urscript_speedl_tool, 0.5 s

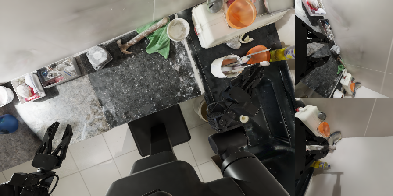R 399 587 56, 60 9 80, 80 0 -60, 13. L -358 590 -175, 19 45 87, 98 -1 -21, 43. Camera 880, -3 99 -10, 100 3 0

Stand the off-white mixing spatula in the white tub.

speedl(in_tool([-0.013, 0.005, 0.001, 0.00, 0.00, -0.01]), a=5) # right
rq_move(255) # right
speedl(in_tool([0.000, 0.000, 0.000, 0.00, 0.00, 0.00]), a=5) # left
rq_move(148) # left
